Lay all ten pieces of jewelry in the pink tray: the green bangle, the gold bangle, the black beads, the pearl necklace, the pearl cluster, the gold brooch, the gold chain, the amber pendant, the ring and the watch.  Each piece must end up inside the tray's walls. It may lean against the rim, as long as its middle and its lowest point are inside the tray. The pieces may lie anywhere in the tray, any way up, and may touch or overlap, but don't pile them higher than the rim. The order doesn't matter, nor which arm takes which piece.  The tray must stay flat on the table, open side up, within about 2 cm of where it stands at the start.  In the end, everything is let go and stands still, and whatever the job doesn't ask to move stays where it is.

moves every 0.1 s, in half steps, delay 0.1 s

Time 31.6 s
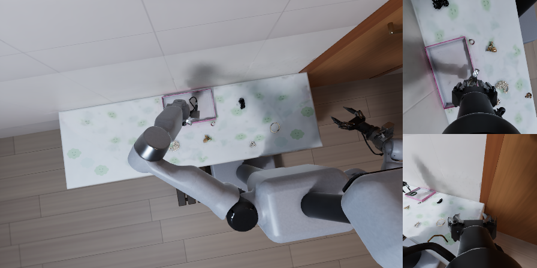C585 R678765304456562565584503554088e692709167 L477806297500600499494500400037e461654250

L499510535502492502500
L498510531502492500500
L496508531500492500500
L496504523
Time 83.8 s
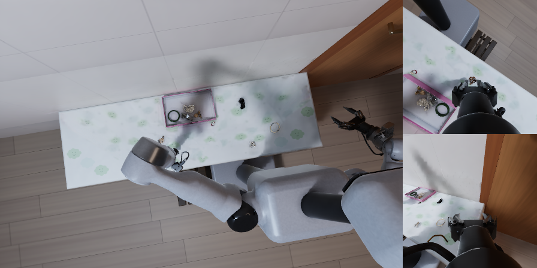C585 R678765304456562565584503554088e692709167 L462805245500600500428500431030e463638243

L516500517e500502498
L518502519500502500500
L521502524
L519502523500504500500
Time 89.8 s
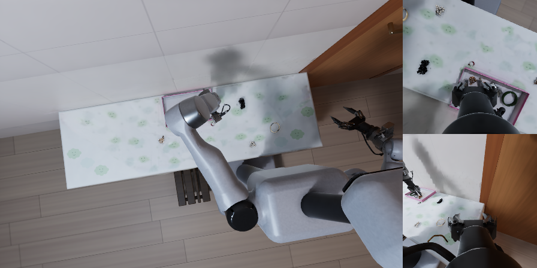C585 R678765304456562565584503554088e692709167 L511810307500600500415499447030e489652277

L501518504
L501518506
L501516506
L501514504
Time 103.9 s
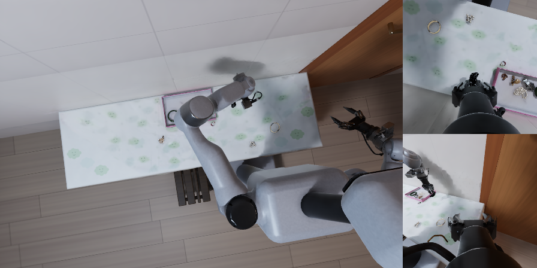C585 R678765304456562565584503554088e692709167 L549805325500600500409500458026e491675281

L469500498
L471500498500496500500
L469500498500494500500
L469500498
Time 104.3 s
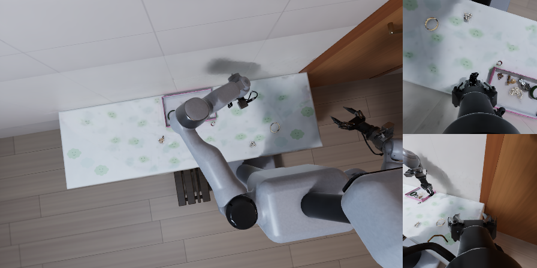C585 R678765304456562565584503554088e692709167 L543805324500600500411500454026e488674279

L469500498500494500500
L477500496
L477500496500496500500e493486495
L473500497e491484494
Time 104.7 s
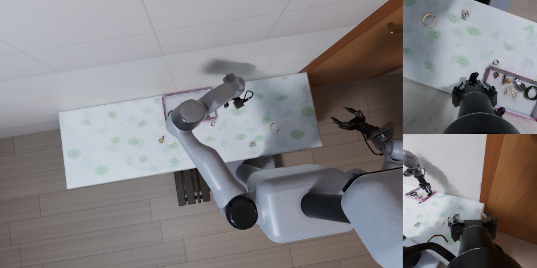C585 R678765304456562565584503554088e692709167 L538805324500600500413500451026e484673277

L465500499500496500500
L467502496500494500500
L469502496
L471500498500496500500
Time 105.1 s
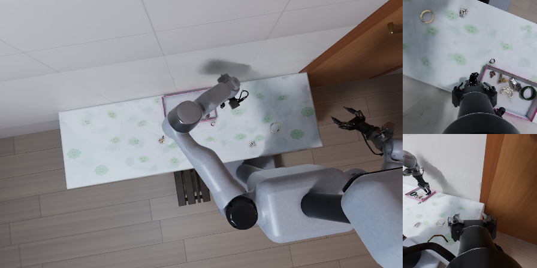C585 R678765304456562565584503554088e692709167 L532805324500600500414500448026e482671275

L469500498500494500500
L475500497
L477500496500496500500
L475500497500496500500
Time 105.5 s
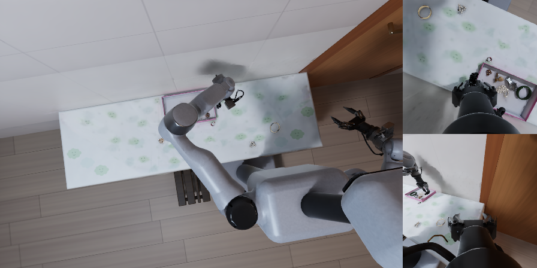C585 R678765304456562565584503554088e692709167 L526805323500600500416500445026e479671272

L469500498500494500500
L469502496
L469502498500496500500
L469500498500494500500
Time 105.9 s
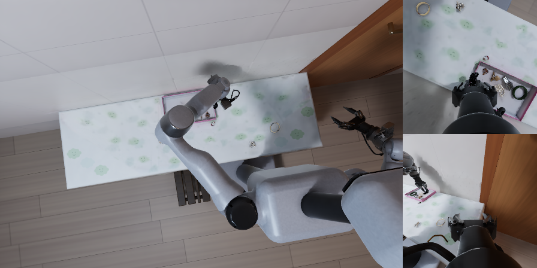C585 R678765304456562565584503554088e692709167 L521805323500600500418500442026e476670270

L467500500
L473500499500496500500
L473504499500494500500
L471506499
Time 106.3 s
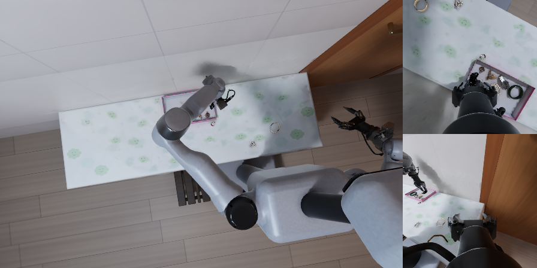C585 R678765304456562565584503554088e692709167 L516805322500600500420500440026e473670268

L467510500500494500500
L467512498500494500500
L469512496500494500500
L468512494500494500500
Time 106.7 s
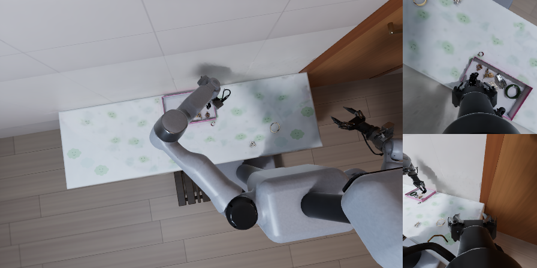C585 R678765304456562565584503554088e692709167 L510806322500600500423500437026e471671266

L469512496
L475510497500496500500
L485516499
L494522499
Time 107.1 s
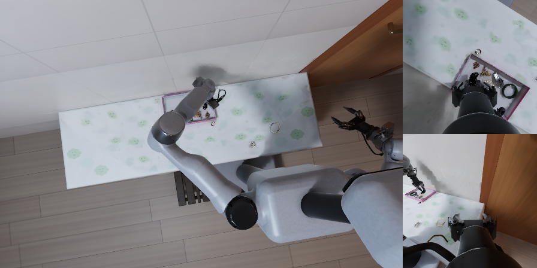C585 R678765304456562565584503554088e692709167 L505808322500600500424501435026e470671264

L495524497
L495522497498498502500e512504512
L496520499e513502514
L496518501
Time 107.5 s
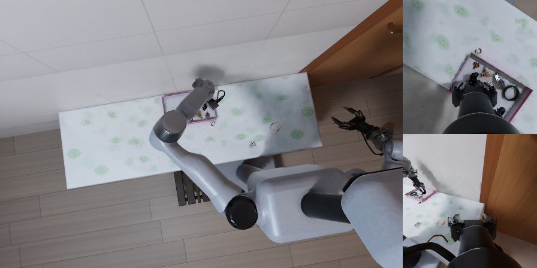C585 R678765304456562565584503554088e692709167 L505812322500600500425500434026e471673266

L494516501
L495516497
L497514496
L498514498500498500500
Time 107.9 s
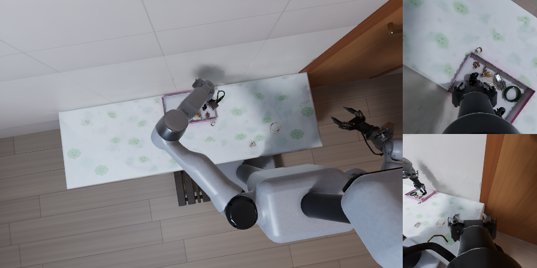C585 R678765304456562565584503554088e692709167 L505814322500600500425500433026e472674267

L496514499
L496512499e510496510
L498512498e512494512
L494510501
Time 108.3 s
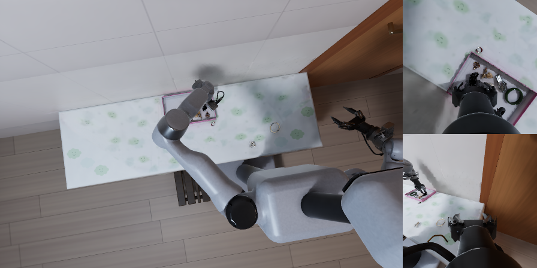C585 R678765304456562565584503554088e692709167 L505817321500600500426500433026e473675268

L494510503
L496512501
L497512496
L498512498500498500514
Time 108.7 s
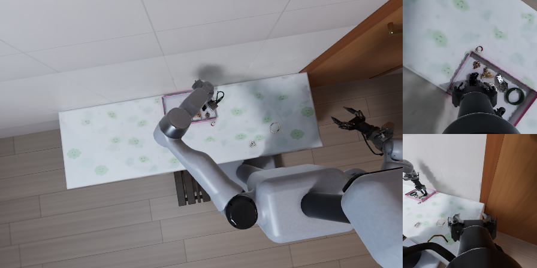C585 R678765304456562565584503554088e692709167 L504818322500600500426500433026e474675269

L498510500500500500512
L500508498500500500508e510494508
L500504498e510492508
L496500501
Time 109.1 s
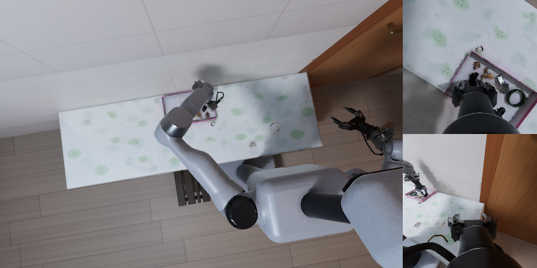C585 R678765304456562565584503554088e692709167 L504820322500600500426500432037e475675269

hold
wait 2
L498488500500500500506
L498476500500500500506
L500470498
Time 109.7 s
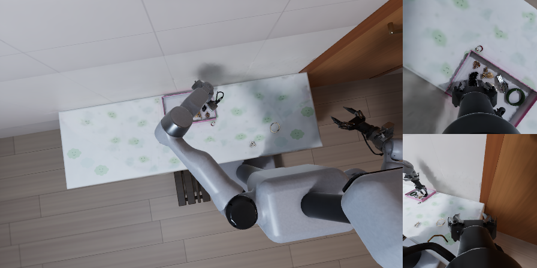C585 R678765304456562565584503554088e692709167 L504818322500600500426500432040e475674270

L502470498
L502472498
L506476489500506500500
L510480480500510500500
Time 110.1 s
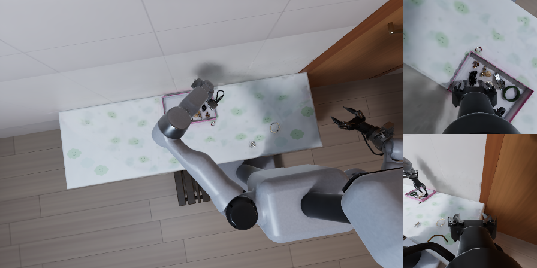C585 R678765304456562565584503554088e692709167 L504813322500600500426500433042e474670268

L513484475500510500500
L513484475500508500500
L513484475500508498500
L513482475498510498500
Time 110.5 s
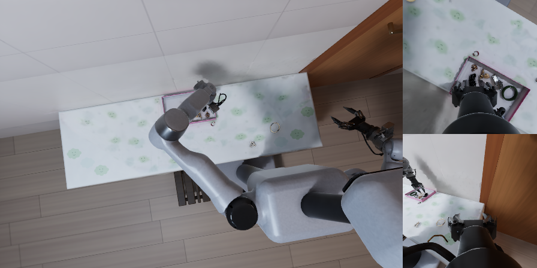C585 R678765304456562565584503554088e692709167 L506809318500600501422500438042e472667267

L512484477498510500500
L513490475500510500500
L513498471500508500500
L514504469500508500500
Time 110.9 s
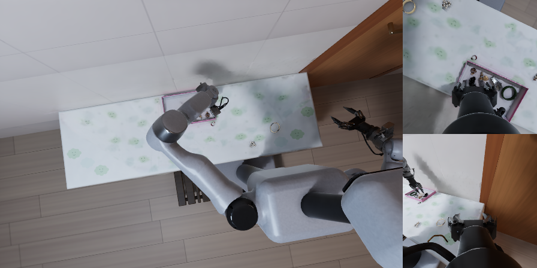C585 R678765304456562565584503554088e692709167 L509807314500600501418500443042e471664265

L517504470500508500500
L517502470498508500500
L517502470498508500500
L515502473500508500500
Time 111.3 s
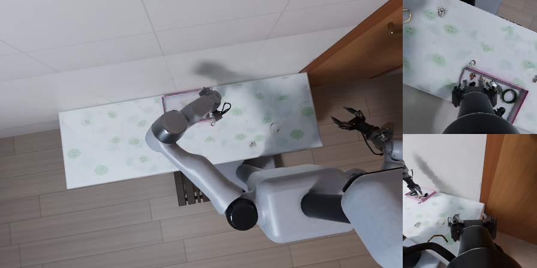C585 R678765304456562565584503554088e692709167 L512807308500600500415500448042e471663265

L515502471500508498500
L509500482
L507500484500504500500
L509502484500506500500
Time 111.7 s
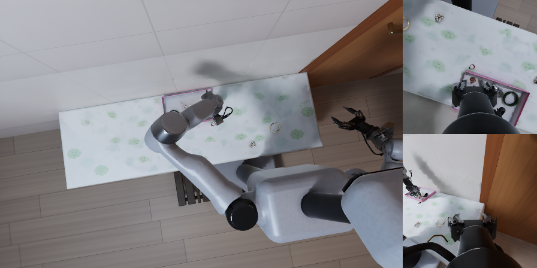C585 R678765304456562565584503554088e692709167 L514808304500600500413500452042e470663264

L512502477
L510502480498504500500
L511502482498506500500
L507502484
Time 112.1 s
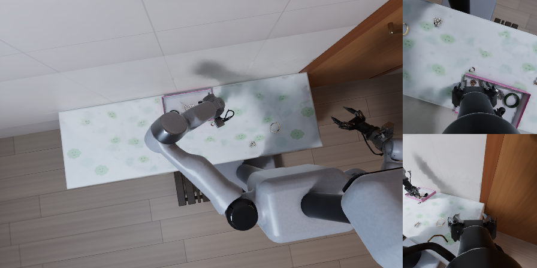C585 R678765304456562565584503554088e692709167 L516808301500600500411500454042e470663264

L507502484500504500500
L505502485
L505502485500504500500
L506500487
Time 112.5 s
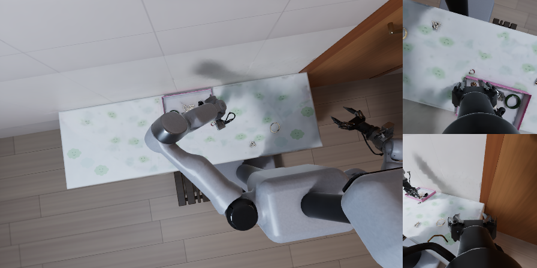C585 R678765304456562565584503554088e692709167 L518808299500600500410500457042e470663264

L506500489
L504500489500502500500
L504502489
L506502489500504500500
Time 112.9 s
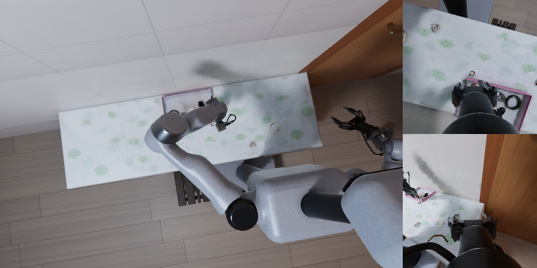C585 R678765304456562565584503554088e692709167 L518808297500600501409500458042e470663264

L506500489
L506500487498504500500
L506502489
L506502489
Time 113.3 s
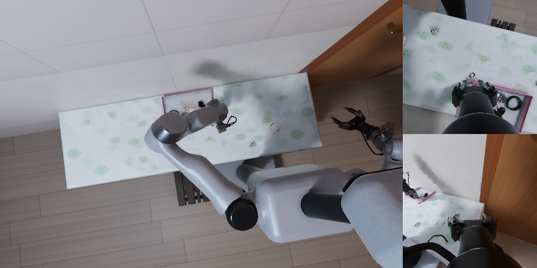C585 R678765304456562565584503554088e692709167 L520808296500600500408500460042e470663264

L504502489
L500502492
L499502494
L499502494
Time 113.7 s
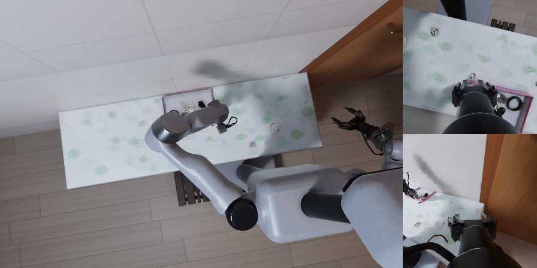C585 R678765304456562565584503554088e692709167 L520808295500600500408500461042e471663264

L499502494
L499502494
L499500494
hold
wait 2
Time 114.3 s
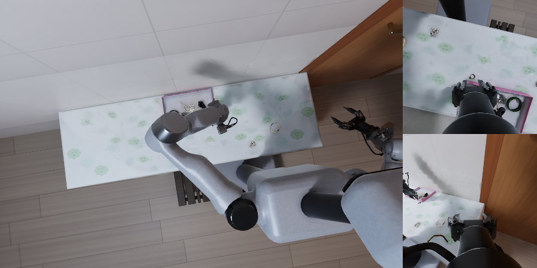C585 R678765304456562565584503554088e692709167 L520809294500600500408500461042e471663265

hold
L500512500500488500500
L502524500500476500500
L502524500500478500500
L502524502500490500500
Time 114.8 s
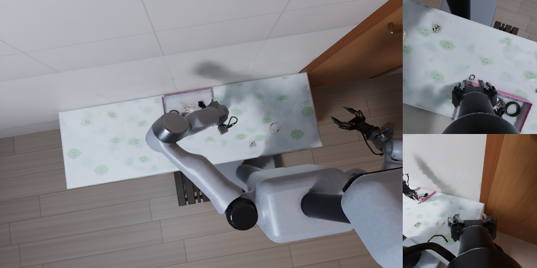C585 R678765304456562565584503554088e692709167 L520811294500600500412500452042e471666265

L502526502
L503530504
L501526504
L501524504
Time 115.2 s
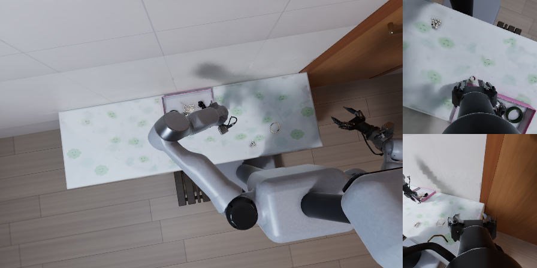C585 R678765304456562565584503554088e692709167 L520817293499600500414499449042e472670266

L501526504
L501520504
L501514504
L501506504502500500495
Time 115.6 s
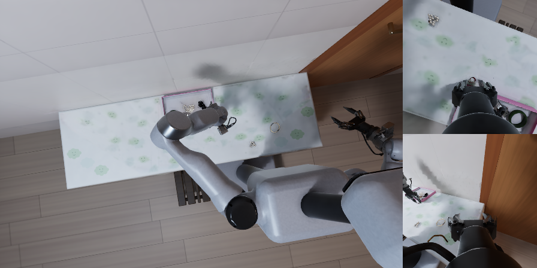C585 R678765304456562565584503554088e692709167 L520821293499600500414499449042e473672267

L501502504502500500495
L500502502500500498492
L502502500500500498492
L500500502500498500492
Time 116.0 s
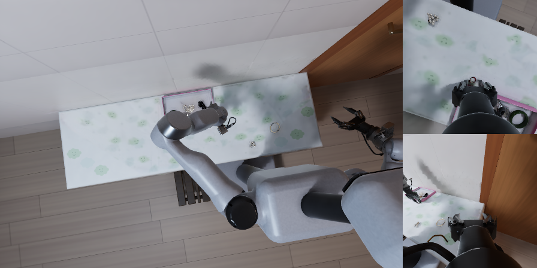C585 R678765304456562565584503554088e692709167 L520821294500600500414500450035e473673267

L500500502500498500492
L500500500500500500492
L500500500500500500492
L500500500500500500492
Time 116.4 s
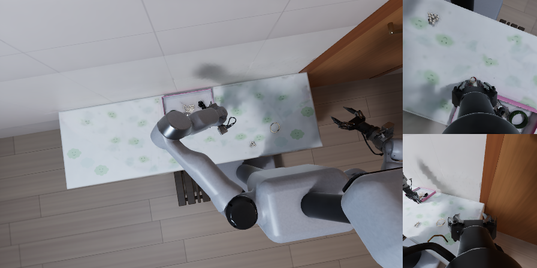C585 R678765304456562565584503554088e692709167 L520821294500600500414500449027e473673267

L500500500500500500495
L500500500500500500495
L500492500500500500506
L500482500
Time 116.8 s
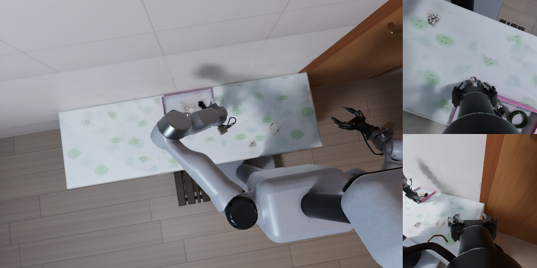C585 R678765304456562565584503554088e692709167 L520821294500600500414500449027e473673267

L502472502
L502468502
L502466502
L502478500
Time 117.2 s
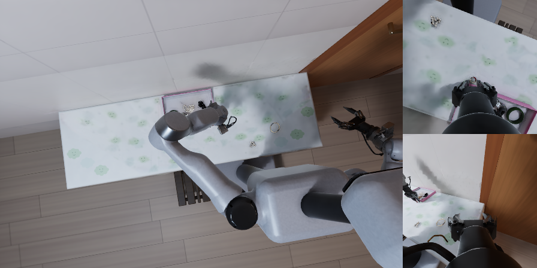C585 R678765304456562565584503554088e692709167 L520816294499600500414500449027e471670266

L504478499
L502472500
L502466502
L502466502
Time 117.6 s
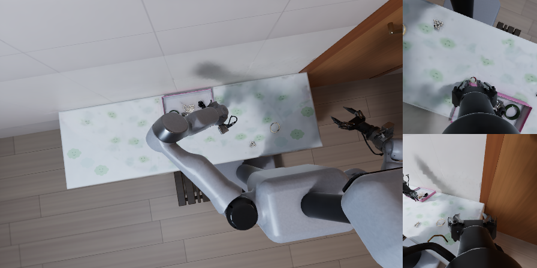C585 R678765304456562565584503554088e692709167 L520812294499600500414499449027e470666265

L504480499
L502492502
L502496500
hold
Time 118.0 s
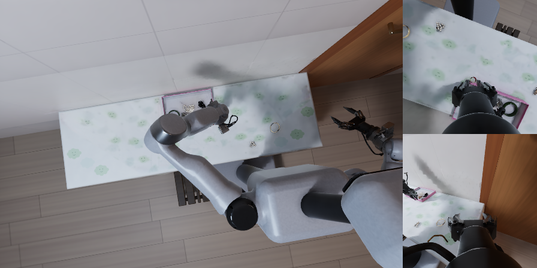C585 R678765304456562565584503554088e692709167 L520808294500600500414500449027e469664263

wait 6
L491498504
L480494510502498500500
L471492518
L471492518
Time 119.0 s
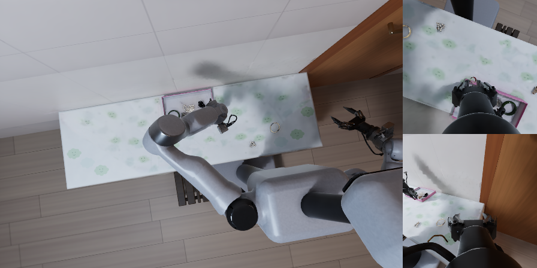C585 R678765304456562565584503554088e692709167 L518807295500600500414500449027e468663262

L478496514502498502500
L478498514
L475498517502498502500
L469496520
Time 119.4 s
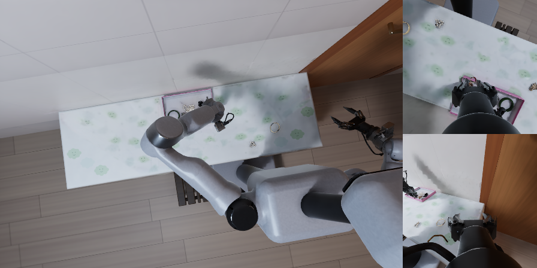C585 R678765304456562565584503554088e692709167 L514806297500600501415500448027e467662260

L469496518503498504500
L469496518
L469496518502498502500
L467498519502496502500
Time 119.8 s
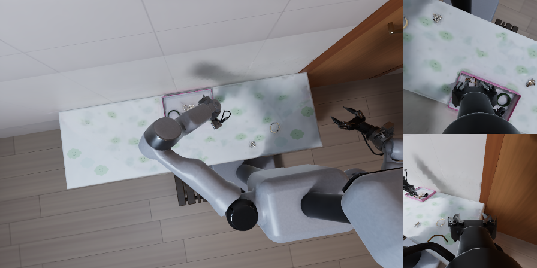C585 R678765304456562565584503554088e692709167 L509805300499600502415500447027e466661259

L478500512
L480500512
L476500515502498502500
L469500520
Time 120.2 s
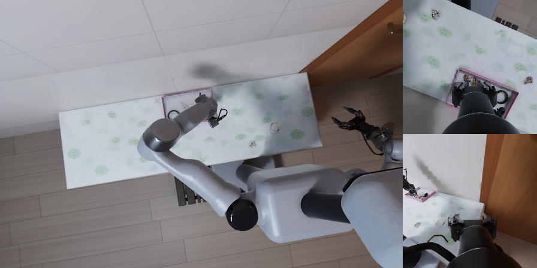C585 R678765304456562565584503554088e692709167 L505805302498600503416500446027e465661258

L469500518
L467500519504498501500
L467500519
L471502516502496502500
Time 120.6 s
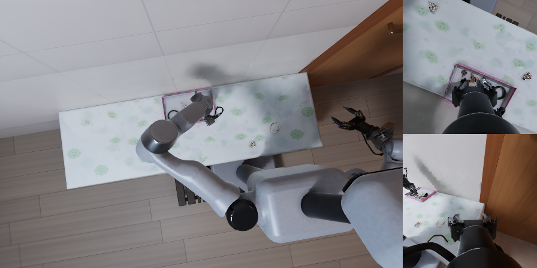C585 R678765304456562565584503554088e692709167 L500805305498600504416500445027e464660256

L478502514
L478502512
L474502513502498502500
L469502516
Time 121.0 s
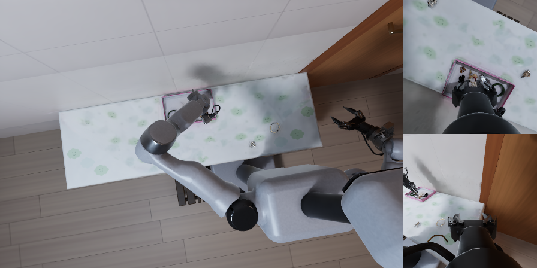C585 R678765304456562565584503554088e692709167 L496804308497600505417500444027e464660256

L471502516
L469502516502498502500
L467502517
L469502516500496502500
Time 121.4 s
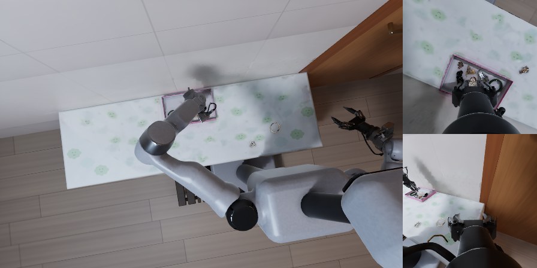C585 R678765304456562565584503554088e692709167 L491804311496600506418501443027e463660255

L478502512
L480504510502498502500
L476504511
L470502512500498502500
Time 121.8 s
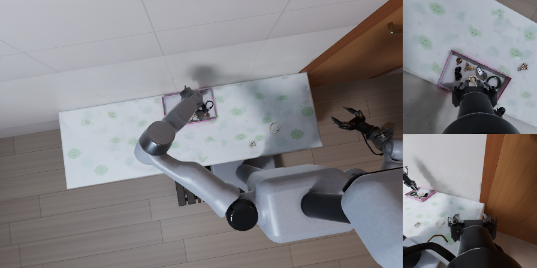C585 R678765304456562565584503554088e692709167 L487804314496600507419501442027e463661255

L468504514
L470504514502498502500
L470504514
L468504512502498502500
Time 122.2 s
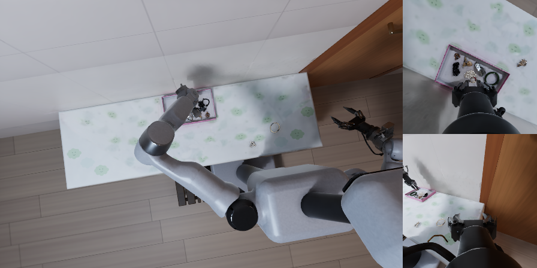C585 R678765304456562565584503554088e692709167 L482804317495600508419501441027e463661255

L475504509
L479508508500498502500
L478512510
L472514514500498502500
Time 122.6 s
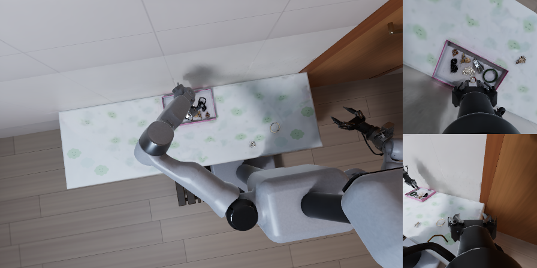C585 R678765304456562565584503554088e692709167 L477805319494599509420501440027e462662255

L470514514503496504500
L472514514
L474514515
L474514515502498502500
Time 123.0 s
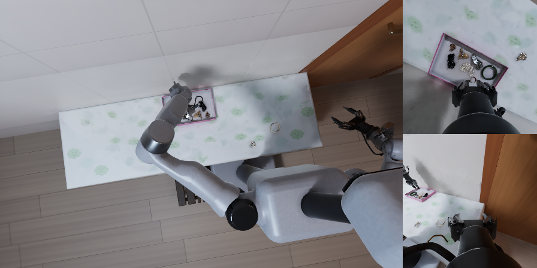C585 R678765304456562565584503554088e692709167 L472807321493599510421500439027e463664256

L483508509
L493514503
L496520503
L496522501
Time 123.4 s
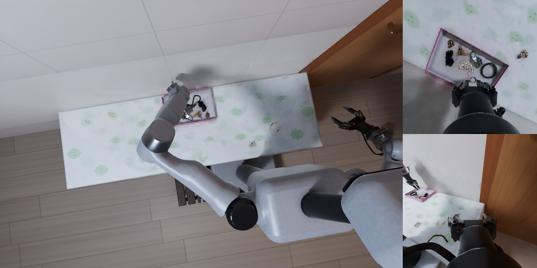C585 R678765304456562565584503554088e692709167 L470809323492599511421500438027e463665256

L496520503
L497518505
L496516503
L496514503
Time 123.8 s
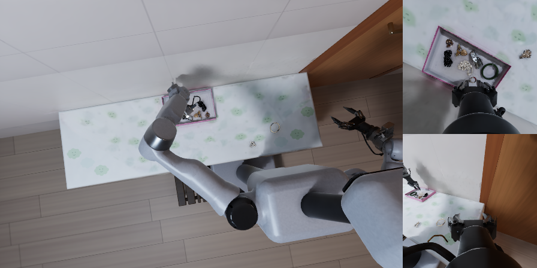C585 R678765304456562565584503554088e692709167 L470813323492599510421500438027e464668258

L496514503
L499514504
L499512504
L496512503
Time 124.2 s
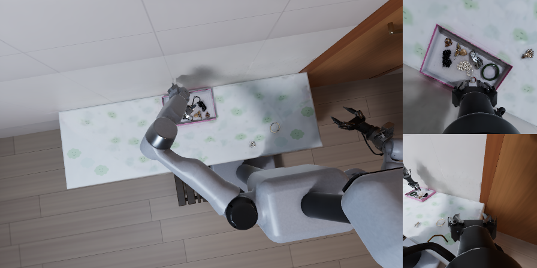C585 R678765304456562565584503554088e692709167 L470815323492599510421500438027e465669259

L496512503
L496512503
L499512504
L498512502502498502500
